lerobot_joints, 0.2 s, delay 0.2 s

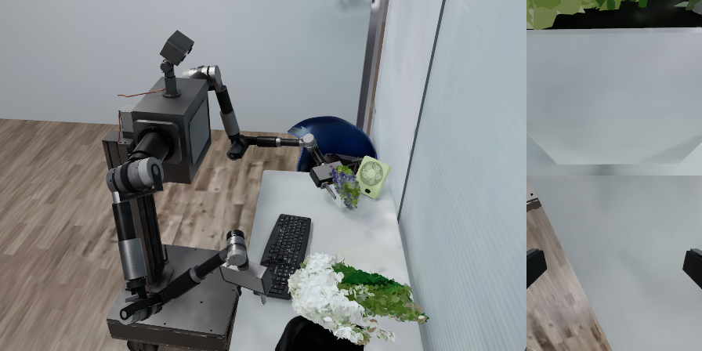R joints 113 -53 -83 -109 52 124 -59, 435 -462 102, 11 15 -98, 95 -30 7, 82. L joints -102 -84 102 -89 -69 52 64, 709 188 71, 52 -81 -27, -84 -54 -1, 73. Torso joints 548. Base. Camera 643 -1478 1285, -14 81 -56, 99 16 0
{"right_j1.pos": 113.2, "right_j2.pos": -53.2, "right_j3.pos": -83.3, "right_j4.pos": -109.3, "right_j5.pos": 51.6, "right_j6.pos": 124.1, "right_j7.pos": -58.6, "right_grip.pos": 100, "left_j1.pos": -101.7, "left_j2.pos": -84.2, "left_j3.pos": 101.9, "left_j4.pos": -89.4, "left_j5.pos": -69.1, "left_j6.pos": 51.7, "left_j7.pos": 63.9, "left_grip.pos": 89, "t1.pos": 548.2, "forward.pos": 0.0, "left.pos": 0.0, "turn_left.pos": 0.0}

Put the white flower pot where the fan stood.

{"right_j1.pos": 113.2, "right_j2.pos": -53.2, "right_j3.pos": -83.3, "right_j4.pos": -109.3, "right_j5.pos": 51.6, "right_j6.pos": 124.1, "right_j7.pos": -58.6, "right_grip.pos": 100, "left_j1.pos": -101.4, "left_j2.pos": -93.5, "left_j3.pos": 108.5, "left_j4.pos": -90.6, "left_j5.pos": -51.5, "left_j6.pos": 43.9, "left_j7.pos": 52.5, "left_grip.pos": 70, "t1.pos": 548.2, "forward.pos": 0.0, "left.pos": 0.0, "turn_left.pos": 0.1}
